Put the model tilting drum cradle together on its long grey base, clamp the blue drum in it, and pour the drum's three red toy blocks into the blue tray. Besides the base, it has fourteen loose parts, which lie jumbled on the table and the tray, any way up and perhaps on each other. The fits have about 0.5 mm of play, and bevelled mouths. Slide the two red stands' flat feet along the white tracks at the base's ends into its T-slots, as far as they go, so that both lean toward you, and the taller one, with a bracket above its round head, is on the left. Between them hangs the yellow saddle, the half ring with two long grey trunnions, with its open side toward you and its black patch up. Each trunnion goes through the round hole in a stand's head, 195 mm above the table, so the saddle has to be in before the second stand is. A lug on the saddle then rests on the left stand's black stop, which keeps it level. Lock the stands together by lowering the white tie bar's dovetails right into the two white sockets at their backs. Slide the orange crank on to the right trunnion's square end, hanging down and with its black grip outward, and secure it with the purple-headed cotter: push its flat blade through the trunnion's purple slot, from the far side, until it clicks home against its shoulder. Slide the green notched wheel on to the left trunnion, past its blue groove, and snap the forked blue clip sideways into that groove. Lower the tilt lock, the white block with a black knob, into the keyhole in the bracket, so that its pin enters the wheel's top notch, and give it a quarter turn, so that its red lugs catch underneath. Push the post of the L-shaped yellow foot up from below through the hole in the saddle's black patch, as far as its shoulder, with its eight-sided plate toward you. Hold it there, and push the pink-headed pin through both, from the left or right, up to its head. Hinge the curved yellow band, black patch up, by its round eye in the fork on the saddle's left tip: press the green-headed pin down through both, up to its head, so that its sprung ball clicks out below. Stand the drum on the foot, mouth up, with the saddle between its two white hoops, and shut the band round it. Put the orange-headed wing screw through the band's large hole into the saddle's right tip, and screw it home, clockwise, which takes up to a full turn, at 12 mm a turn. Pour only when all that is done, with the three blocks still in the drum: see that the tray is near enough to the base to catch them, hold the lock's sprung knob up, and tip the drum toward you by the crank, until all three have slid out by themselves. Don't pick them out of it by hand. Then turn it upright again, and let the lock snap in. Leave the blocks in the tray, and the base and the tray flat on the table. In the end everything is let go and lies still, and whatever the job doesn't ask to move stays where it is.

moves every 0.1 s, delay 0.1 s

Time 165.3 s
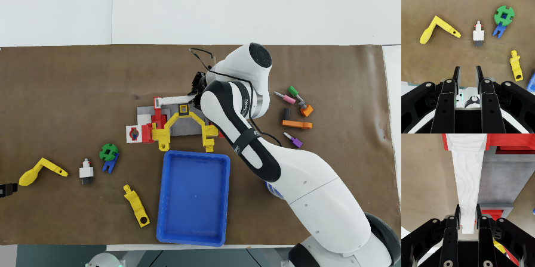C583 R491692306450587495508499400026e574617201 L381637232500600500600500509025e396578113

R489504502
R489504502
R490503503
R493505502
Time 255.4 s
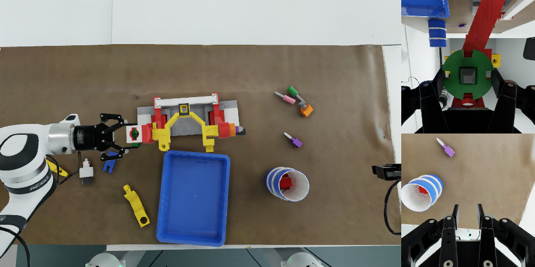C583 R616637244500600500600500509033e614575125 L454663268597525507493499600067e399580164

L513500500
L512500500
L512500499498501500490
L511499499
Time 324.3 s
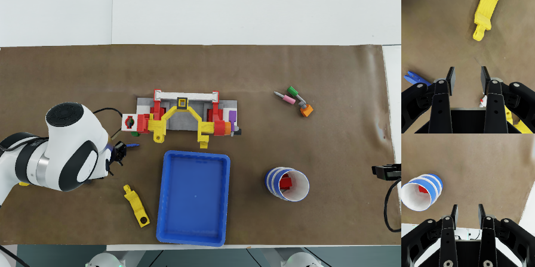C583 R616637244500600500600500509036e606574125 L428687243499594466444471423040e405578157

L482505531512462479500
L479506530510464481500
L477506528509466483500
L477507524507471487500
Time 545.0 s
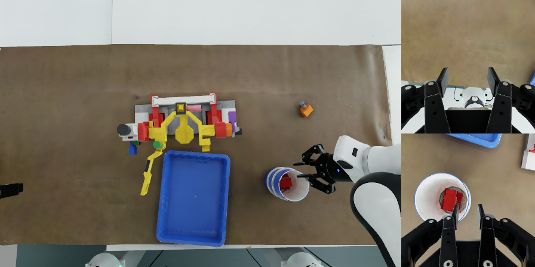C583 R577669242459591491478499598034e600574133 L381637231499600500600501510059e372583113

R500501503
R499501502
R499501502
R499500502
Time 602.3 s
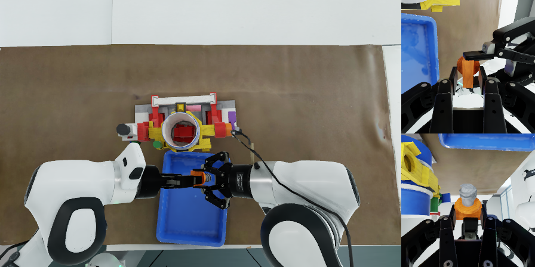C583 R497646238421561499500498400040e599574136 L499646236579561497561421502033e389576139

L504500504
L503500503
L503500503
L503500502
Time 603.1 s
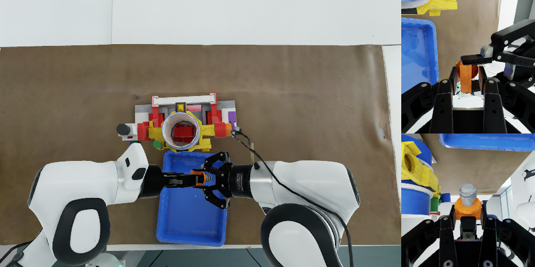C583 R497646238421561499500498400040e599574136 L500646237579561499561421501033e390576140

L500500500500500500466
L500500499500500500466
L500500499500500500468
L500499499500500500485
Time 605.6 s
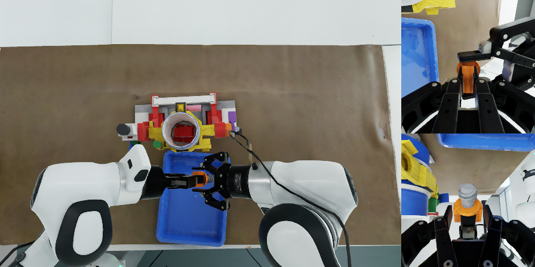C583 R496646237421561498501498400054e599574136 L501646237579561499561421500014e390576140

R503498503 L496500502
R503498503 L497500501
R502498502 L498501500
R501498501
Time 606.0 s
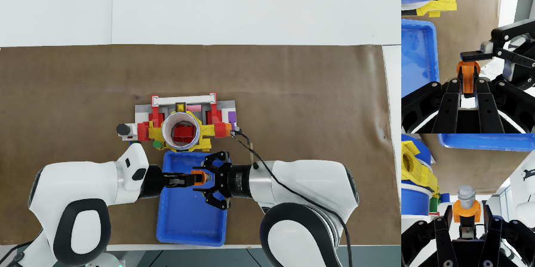C583 R497646238421561498501498400054e599574136 L500646238579561499561421500014e390576140

L500501498
L500501498
L500501498
L500501498
L500501498
L500501498
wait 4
R505496499
R510493499
R515489499
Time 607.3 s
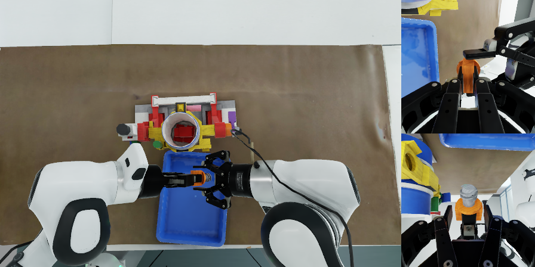C583 R497646239421561499500498400054e599574136 L500647238579561499561421501014e390576140

R518486497
R524483495
R528480495
R541479495505496497500
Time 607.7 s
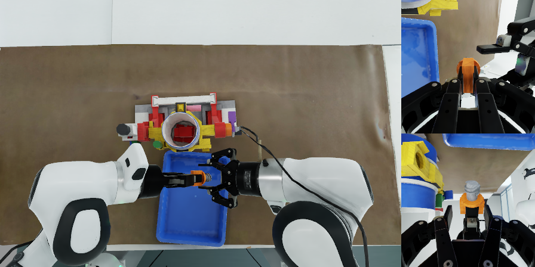C583 R501642240420560499500499400054e600574134 L500647237579561499561421501014e390576140

R552479494509493495500
R567485495518485490500
R577492495526478486500
R585498495530473483500
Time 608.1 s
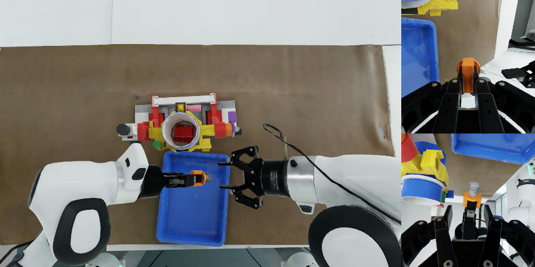C583 R517637241425566499510510401054e603574129 L500647237579561499561421501014e390576140

R587500495531470481500
R589501495530467480500
R589501496528465479500
R589500497525464478500
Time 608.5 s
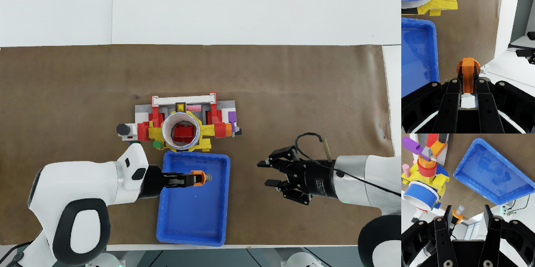C583 R544637242439579501544535417054e605574124 L500646237579561499561421501014e390576140

R589499498523463477500
R589498499519463476500
R589498499517463476500
R584497499512465477500
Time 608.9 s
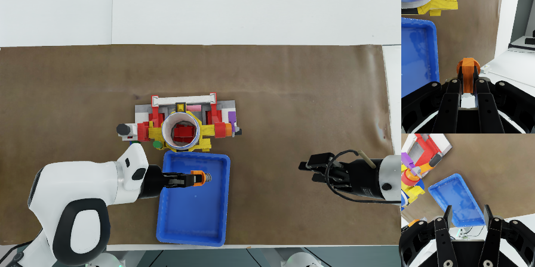C583 R572638243460592503579536450054e607575121 L500647237579561499561421501014e390576140

R579497499509466478500
R569498498505470480500
R561498499503473482500
R550499500500478485500
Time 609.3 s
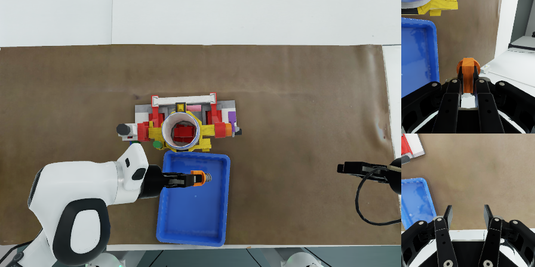C583 R597637243482598504597519482054e608575121 L500647237579561499561421501014e390576140

R543500501499481488500
R534501502498485490500
R528502504497488492500
R521502504497490494500
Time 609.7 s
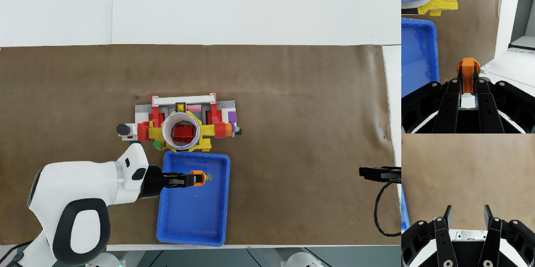C583 R610637243494600503600506500054e608575121 L500647237579561499561421501014e390576140

R517502505497492495500
R513502504497494496500
R511502504497495497500
R508502504498496498500
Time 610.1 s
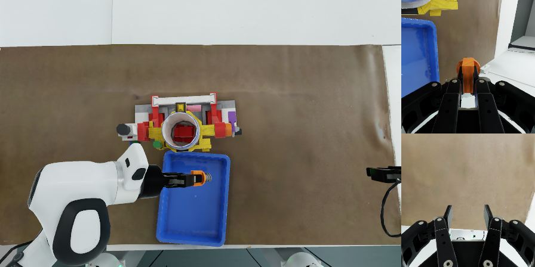C583 R614637243498600502600502506054e608575122 L500647237579561499561421501014e390576140

R506501503498497498500
R505501503498497499500
R504501503498498499500
R504502503498498499500
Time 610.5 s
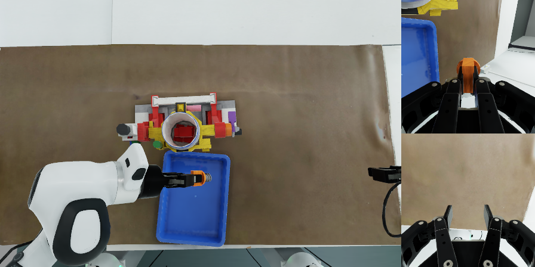C583 R615637243499600502600501507054e608574123 L500647237579561499561421501014e390576140

R504502503498498499500
R503502503
R502501503
R500501502
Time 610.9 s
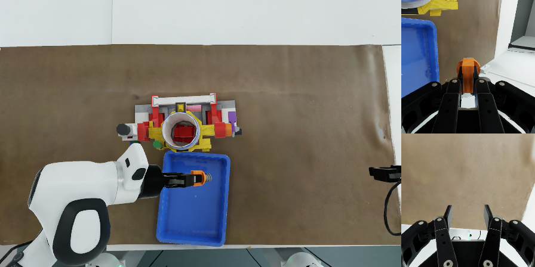C583 R616637244499600501600500509054e608574124 L500647237579561499561421501014e390576140

hold
hold
hold
hold
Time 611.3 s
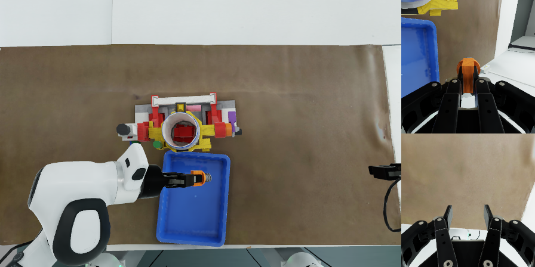C583 R616638244500600500600500509054e608574125 L500647237579561499561421501014e390576140

hold
hold
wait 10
L501506492499503505490
L501513484499506510490
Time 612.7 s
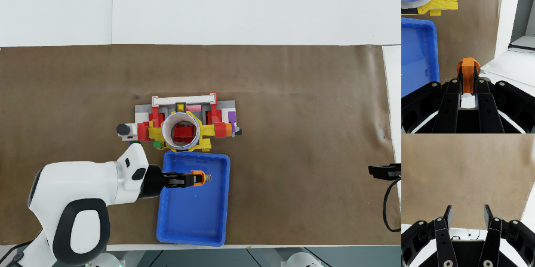C583 R616638244500600500600500509054e608574125 L500647237579562499562421500014e390576140

L501524471498510517490
L501531462498514523490
L494542456499517531490
L487550454500518537490
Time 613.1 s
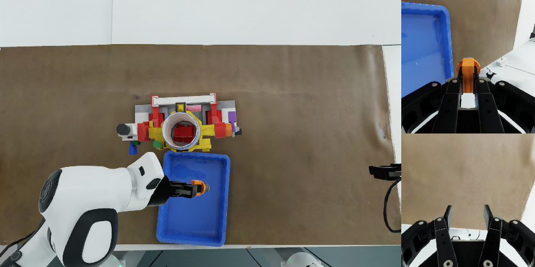C583 R616637244500600500600500509054e608574125 L499654228565575490575434493014e391576139

L476554462503518542490
L468556471505517544490
L462553484509516545490
L459549495512515545490
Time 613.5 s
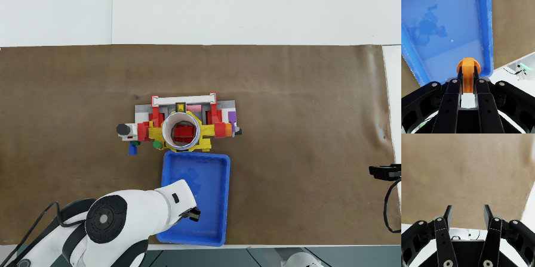C583 R616637244500600500600500509054e608574125 L491668214525596486592472473014e394575138

L458539507517514543490
L459531516520513542490
L465520526524513539490
L469514532527513536490
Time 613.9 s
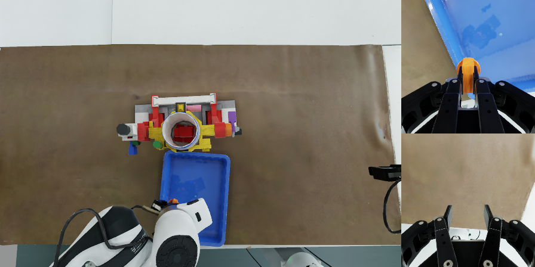C583 R616638244500600500600500509054e608574125 L477679214480598507588521458014e401575139

L479505537531514532490
L487500540533515530490
L501492540535517525490
L512486540536518522490
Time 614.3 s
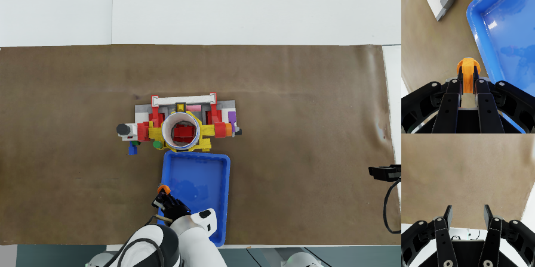C583 R616638244500600500600500509054e608574125 L470678226455577545567563461014e407575140

L527483536537520517490
L537481532537521514490
L546483522534521510490
L551485515531520507490
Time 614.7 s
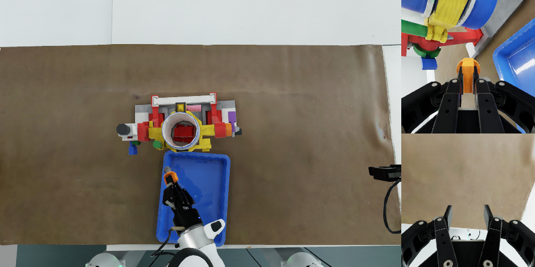C583 R616638244500600500600500509054e608574125 L479669237461543581548585478014e413576141

L551489508527518504490
L549492505524517503490
L542496504519514502490
L536499504516512501490
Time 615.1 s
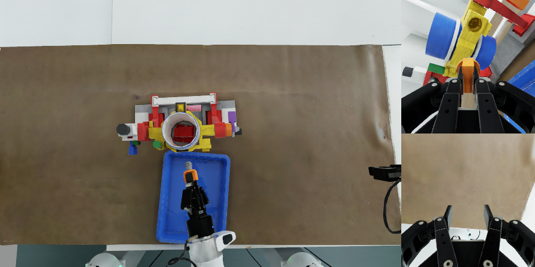C583 R616638244500600500600500509054e608574125 L495663239481515597543590494014e419578143

L527502508511509501490
L520504512509506501490
L512506514506503501490
L506507516504500501490
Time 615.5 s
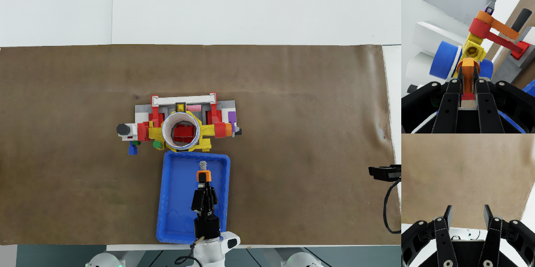C583 R616638244500600500600500509054e608574125 L503661240493503600543590500014e423579144

L503508517
L502508518
L502508516
L502509514
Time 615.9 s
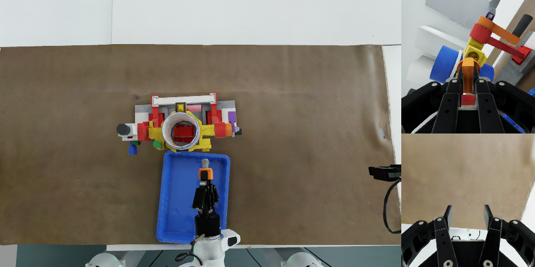C583 R616638244500600500600500509054e608574125 L504660241495501600543590501014e424579145

L502510512
L502510511
L501510510
L501507507
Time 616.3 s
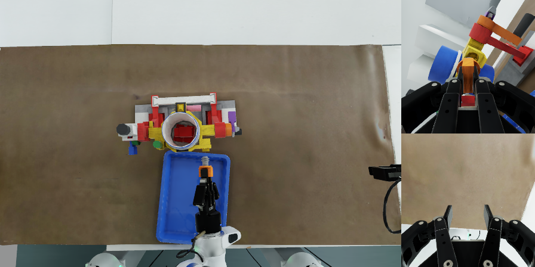C583 R616638244500600500600500509054e608574125 L504661244494501600543590502014e425580146

L501504503
hold
L501497497
L500496497
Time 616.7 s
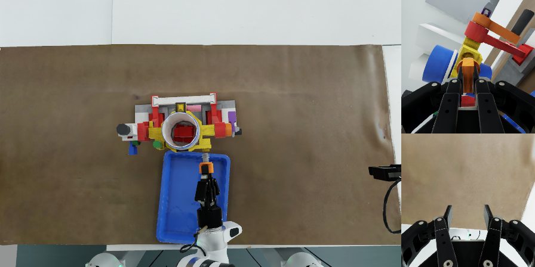C583 R616638244500600500600500509054e608574125 L505663245492500600542591503014e428581148

L498497497
L497498499
L496498499
L497498499
L497498498
L498498498
L498499498
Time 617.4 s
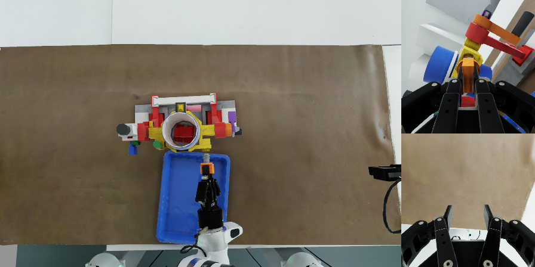C583 R616638244500600500600500509054e608574125 L505663245492500600542591503014e428581148

L497500498
L497501498
L498501498
hold
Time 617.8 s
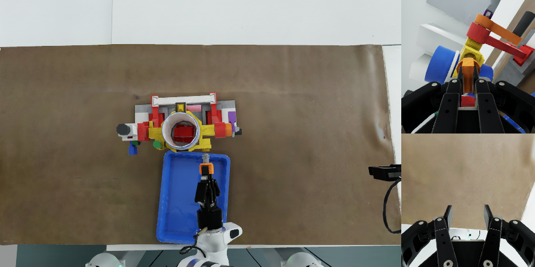C583 R616638244500600500600500509054e608574125 L505662245492500600542591503014e427581148

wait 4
L500501504
L500501507500501500490
L500501510
L500501512
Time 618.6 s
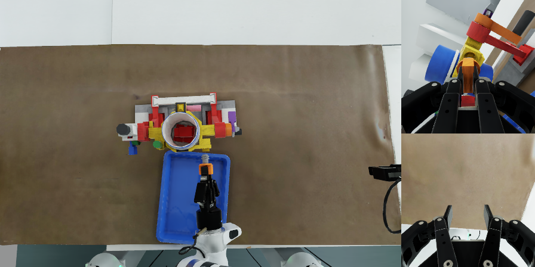C583 R616638244500600500600500509054e608574125 L504662245493500600542591503014e427581148

L500500514
L501500515
L503499513
L504499510
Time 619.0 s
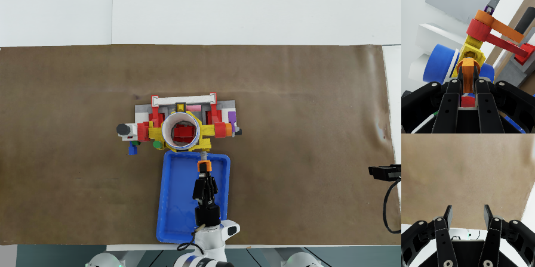C583 R616638244500600500600500509054e608574125 L503663247492501600542591503014e427581148

L505499508
L506499507
L506499507
L504500506
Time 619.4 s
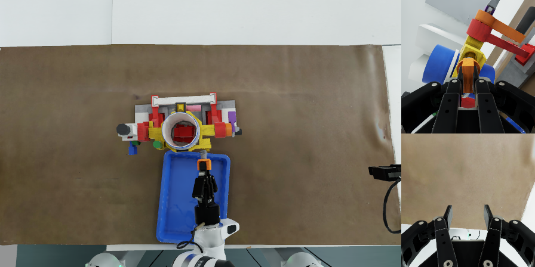C583 R616638244500600500600500509054e608574125 L503662248493500600542591503014e426581149

L503501504
L503502503
L503503501
L502503501
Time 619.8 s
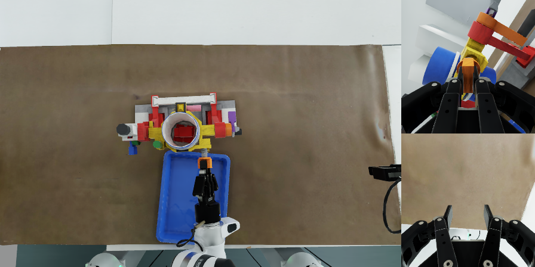C583 R616638244500600500600500509054e608574125 L504662249494500600542591503014e426581149

L502503500
L501502500
hold
hold
